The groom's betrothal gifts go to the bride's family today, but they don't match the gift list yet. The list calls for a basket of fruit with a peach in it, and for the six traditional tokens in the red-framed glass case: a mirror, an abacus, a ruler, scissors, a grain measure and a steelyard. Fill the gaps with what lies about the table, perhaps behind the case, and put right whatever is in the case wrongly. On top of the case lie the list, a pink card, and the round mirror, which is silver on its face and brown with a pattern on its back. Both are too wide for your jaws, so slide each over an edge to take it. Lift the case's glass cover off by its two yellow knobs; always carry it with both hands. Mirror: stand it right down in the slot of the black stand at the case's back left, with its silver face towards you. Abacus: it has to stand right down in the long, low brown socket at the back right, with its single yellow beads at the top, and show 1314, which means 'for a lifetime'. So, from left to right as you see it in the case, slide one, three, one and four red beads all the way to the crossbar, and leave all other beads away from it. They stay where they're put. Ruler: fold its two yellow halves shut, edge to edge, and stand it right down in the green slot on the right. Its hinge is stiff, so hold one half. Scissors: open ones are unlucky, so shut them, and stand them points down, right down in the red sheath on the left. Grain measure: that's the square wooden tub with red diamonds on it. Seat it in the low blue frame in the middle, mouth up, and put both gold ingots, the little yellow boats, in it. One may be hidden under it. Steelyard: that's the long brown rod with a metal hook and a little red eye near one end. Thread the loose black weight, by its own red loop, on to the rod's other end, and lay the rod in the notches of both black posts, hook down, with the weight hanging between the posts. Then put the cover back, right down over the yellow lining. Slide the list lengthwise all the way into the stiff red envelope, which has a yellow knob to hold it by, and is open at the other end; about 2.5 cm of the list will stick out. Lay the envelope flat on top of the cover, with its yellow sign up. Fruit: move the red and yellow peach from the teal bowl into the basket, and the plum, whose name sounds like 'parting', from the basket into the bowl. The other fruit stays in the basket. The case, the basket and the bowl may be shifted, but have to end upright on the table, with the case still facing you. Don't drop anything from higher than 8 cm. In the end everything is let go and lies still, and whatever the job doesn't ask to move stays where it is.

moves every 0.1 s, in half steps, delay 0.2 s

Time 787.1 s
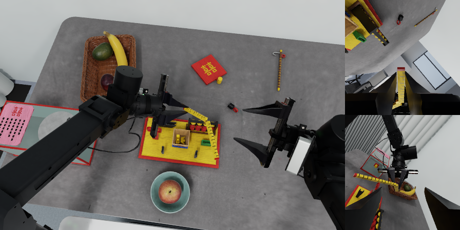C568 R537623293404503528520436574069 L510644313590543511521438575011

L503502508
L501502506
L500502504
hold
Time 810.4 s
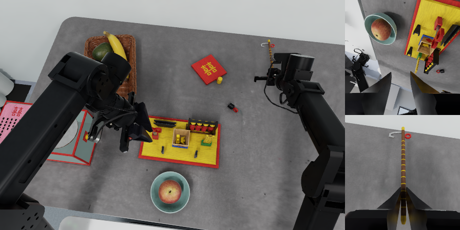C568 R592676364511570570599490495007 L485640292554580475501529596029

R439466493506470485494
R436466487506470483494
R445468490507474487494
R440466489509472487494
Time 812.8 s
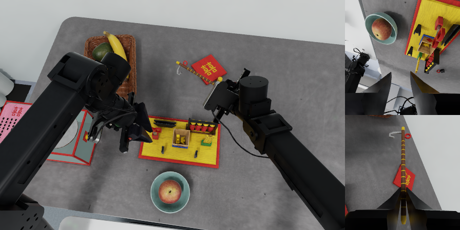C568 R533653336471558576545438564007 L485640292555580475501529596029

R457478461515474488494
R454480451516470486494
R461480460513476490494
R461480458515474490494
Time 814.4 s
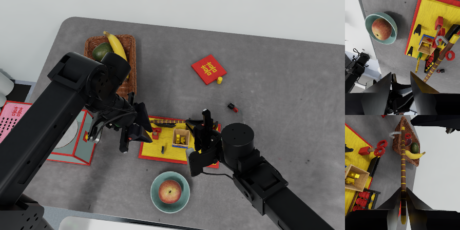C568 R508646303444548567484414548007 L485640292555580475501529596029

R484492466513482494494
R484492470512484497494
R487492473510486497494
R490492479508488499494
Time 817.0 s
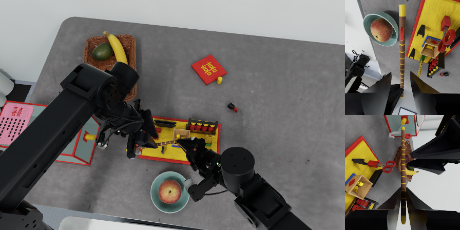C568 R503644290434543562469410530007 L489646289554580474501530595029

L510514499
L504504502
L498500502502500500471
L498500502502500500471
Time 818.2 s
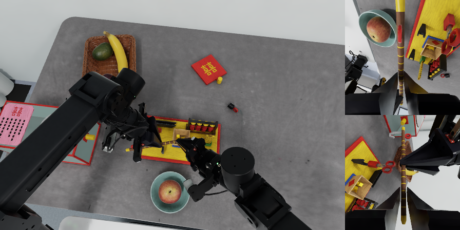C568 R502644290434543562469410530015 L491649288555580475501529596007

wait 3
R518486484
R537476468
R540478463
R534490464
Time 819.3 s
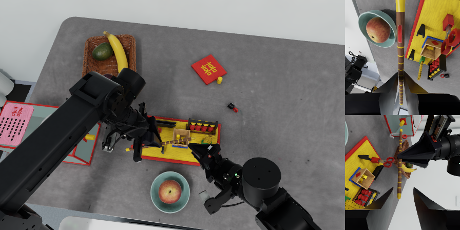C568 R510635284434543562469410529037 L491649288553581476501527596007

R512486549468520504500 L476496481517500526493
R517490562462526506500 L469490475524500529493
R521506560459528507500 L465490478524498529493
R525524558458528505500 L468490484523496526493
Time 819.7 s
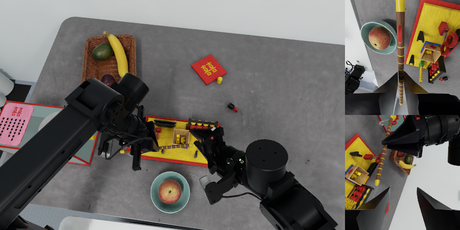C568 R511629289437546563471411537043 L489648285545588482500520598007

R525530558460530507500 L470490487521496522493
R527536557462532506500 L475492491516496516493
R529538557462532506500 L479494494514496515493
R532540555463532508500 L486496498509496509493
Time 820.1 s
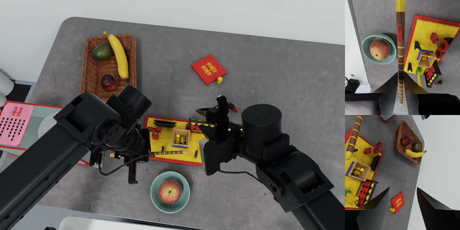C568 R516631302448560561485424563043 L483645281531595496498505600007

R534544552463532508500 L492498499505498505493
R536548548465534508500 L494500501
R536552546465534508500 L496500500
R540554546465534508500 L496500502
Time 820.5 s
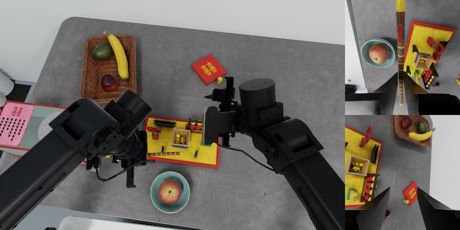C568 R522637313457571556502438579043 L482644280527596500496501600007

R541556544467534508500
R527540523476522505500
R527540521478522505500
R533548528475528507500
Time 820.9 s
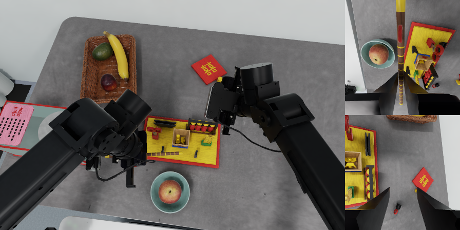C568 R529646322465579550521455587043 L481644281526597501496500600007

R529544523478522505500
R530548517478524505500
R533550522476528505500
R531546521480524504500
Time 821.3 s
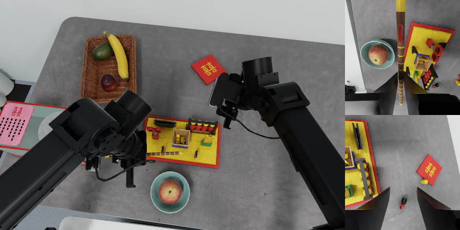C568 R535652327470584545535466587043 L481644281525597501496500600007

R534552514478524505500
R536554518476526505500
R532548514478522505500
R533554508476524505500
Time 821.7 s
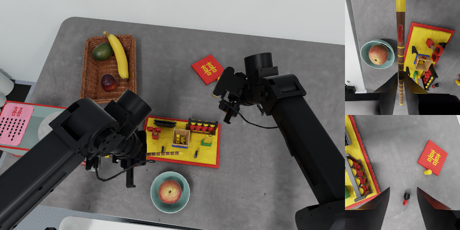C568 R541660331474588539549477584043 L481644281525597501496500600007

R533554508478526505500
R533552508480524504500
R529548503482520504500
R523538503486518504500
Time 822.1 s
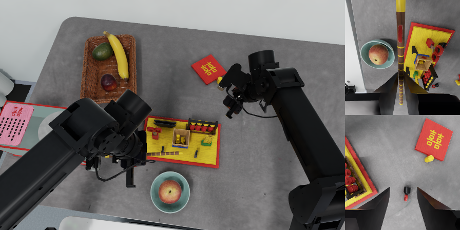C568 R547667334477592533560487579043 L481644281525597501496500600007

R520536502486516502500
R516532500488512501500
R514528498490510501500
R512524499490508501500
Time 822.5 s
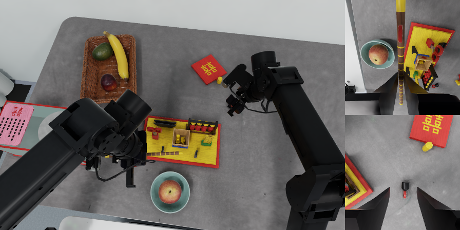C568 R552674335480594528569494572043 L481644281525597501496500600007

R510522499492508501500
R510524497492508501500
R510526499492508501500
R510526499492506501500
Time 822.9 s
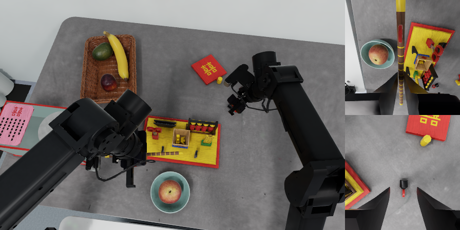C568 R554676335480595526573497568043 L481644281525597501496500600007

R506518497494504501500
R504512496
R502510496
R502510496
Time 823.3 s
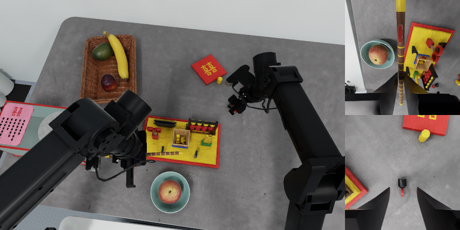C568 R555678336481595524575498566043 L481644281525597501496500600007

R502510496
R502512496
R500510496
R500510498
R500506498
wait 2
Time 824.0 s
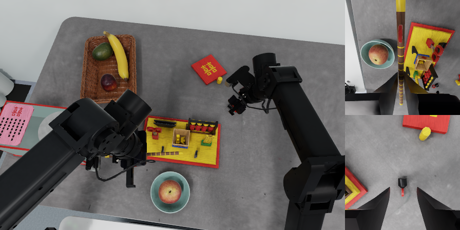C568 R555679335481595523575499566043 L481644281525597501496500600007

hold
R496518504
R493538509500498502500
R491542511
R489536509
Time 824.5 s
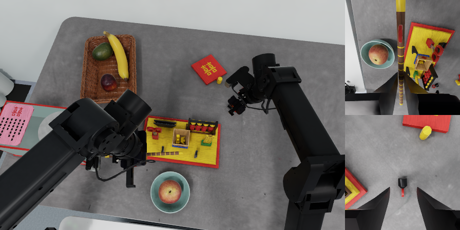C568 R555681335481596523575499566043 L481644281525597501496500600007

R489524509
R489522509
R489522507
R489524507
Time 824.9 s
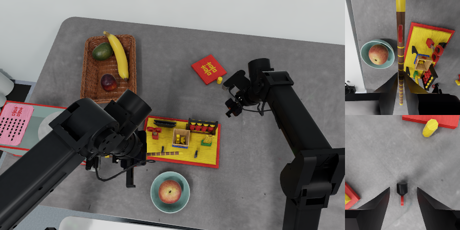C568 R555688337480596522575500566043 L481644281525597501496500600007

R489516505
R490506503
R494500503500498500466
R494500503500498500466
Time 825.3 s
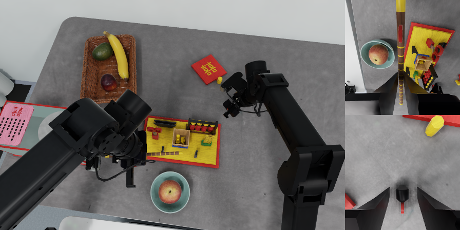C568 R554691337480596522575500566043 L481644281525597501496500600007

R494500501500498500479
R496500500500498500491
R496500500500498500491
R496500500500498500491
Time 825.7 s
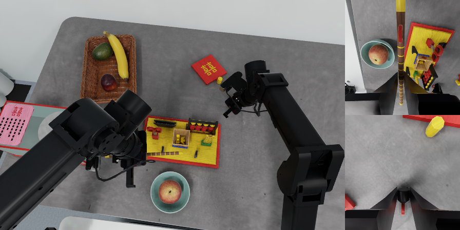C568 R554691338480596522575500566019 L481644281525597501496500600007

R496472500
R498444500502498500490
R490432497505490495490
R483430496509482489490
R473436497514472484490
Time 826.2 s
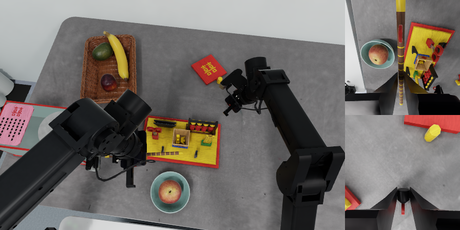C568 R553686338480596522574500567019 L481644281525597501496500600007

R471446495518466480490
R471450495520464478490
R471452495522464477490
R471450495522464477490
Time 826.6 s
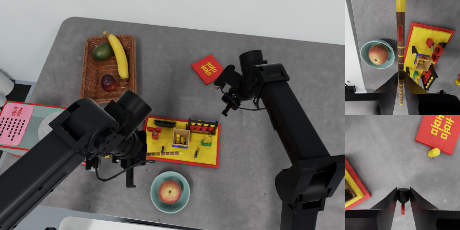C568 R547676337485595526560488579019 L481644281525597501496500600007

R471450495522466477490
R473450495522466477490
R473450493520466478490
R473448491521466475490
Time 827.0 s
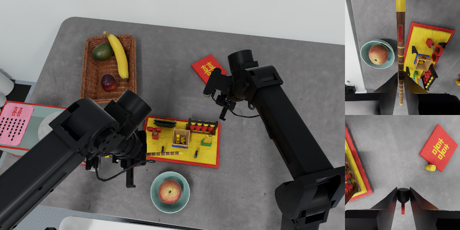C568 R541668335490593534538472588019 L481644281525597501496500600007

R473448489521466475490
R473448489521466475490
R474448487521468475490
R476448485521468475490
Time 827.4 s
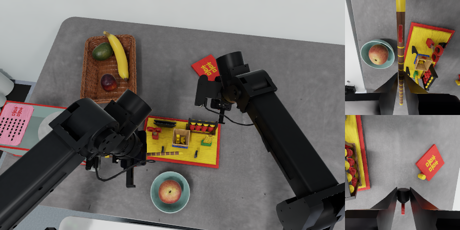C568 R534660332495590543512458590019 L481644281525597501496500600007

R474448483521468475490
R476448483521468473490
R476448481521468473490
R477448478521470473490
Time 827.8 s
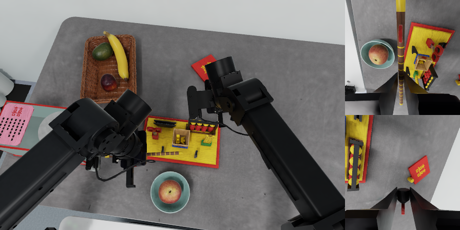C568 R529652328498586552486448585019 L481644281525597501496500600007

R479448476523470473490
R479450476523470473490
R481450474523470473490
R483450472523472471490
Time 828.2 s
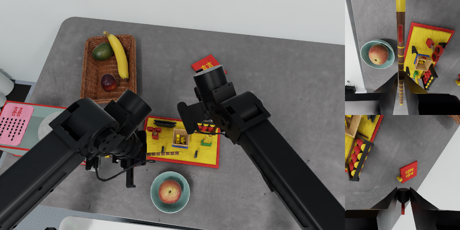C568 R524645324499580560463444575019 L481644281525597501496500600007

R484450470523474471490
R484452468523474471490
R488452467525474471490
R490454465525474471490
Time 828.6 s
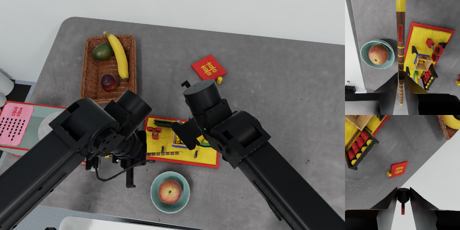C568 R519638318500573569440445558019 L481644281525597501496500600007

R492454463525476469490
R493456460525476469490
R497460460525478469490
R501462458527480469490
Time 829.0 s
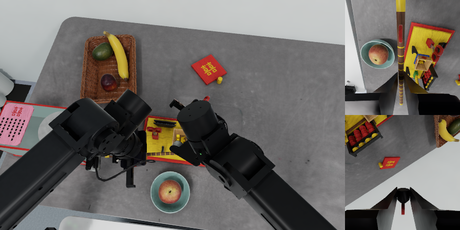C568 R516631309499562578419453536019 L481644281525597501496500600007

R501464456527480469490
R505466453526482467490
R509470453526482467490
R514488450526484467490
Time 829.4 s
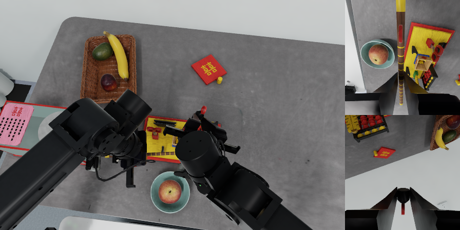C568 R514627301498553585408466519019 L481644281525597501496500600007

R516502448526484467490
R519522452525488469490
R521532455525490473490
R518528466522494479490
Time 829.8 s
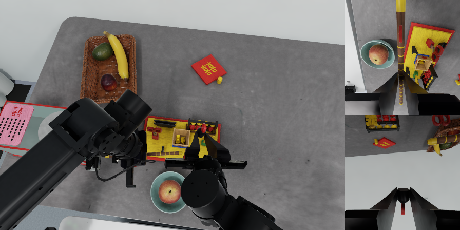C568 R515627290496542591401486502019 L481644281525597501496500600007

R512534482515498490490
R508546497510502499490
R506552501506504501490
R506536501506504503490
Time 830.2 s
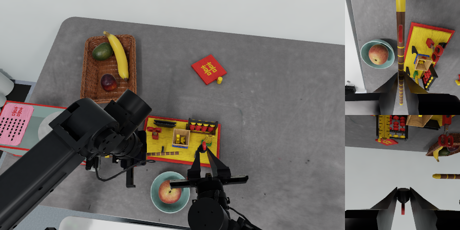C568 R517638283495533594400501494019 L481644281525597501496500600007

R498522500507504505490
R492518501505504505490
R490518501504504504490
R496514500504504504490
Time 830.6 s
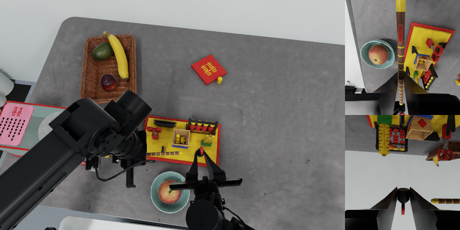C568 R517648283495533594400502494019 L481644281525597501496500600007

R500502502504504504490
R498494502504506504490
R494492501504506504490
R490490501504504504490
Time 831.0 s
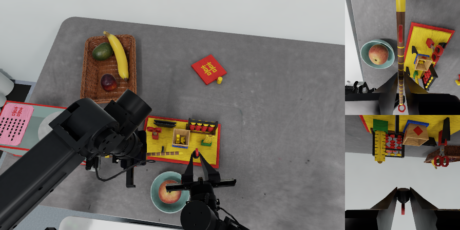C568 R515651283495532594400502494019 L481644281525597501496500600007

R490490501505504505490
R490490501505504505490
R494488503502504504490
R500488504502506504490
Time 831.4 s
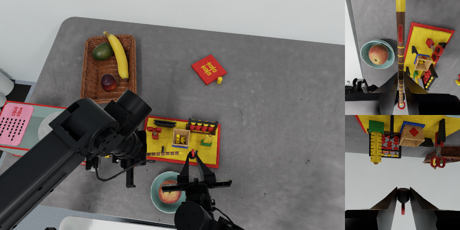C568 R512652282495532595400502494019 L481644281525597501496500600007

R504490502502506504490
R506492501502504502490
R506490501
R506490501504504504490
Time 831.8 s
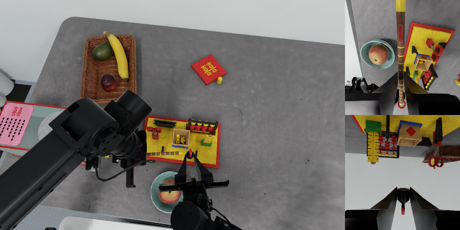C568 R510652282495532594400501494019 L481644281525597501496500600007

R506490501
R504494502
hold
hold
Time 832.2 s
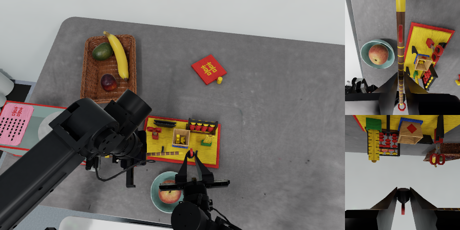C568 R511651283496531595400500495019 L481644281525597501496500600007

hold
hold
R496498500502498498490
R490496499504496496490
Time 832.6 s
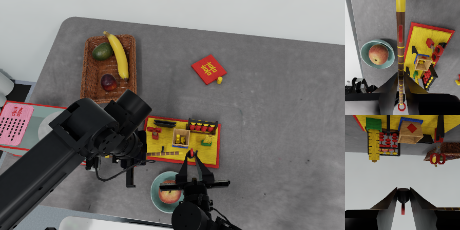C568 R511651283496531595400500496019 L481644281525597501496500600007

R484496498504494496490
R482498498504494496490
R480500498502496496490
R478500499
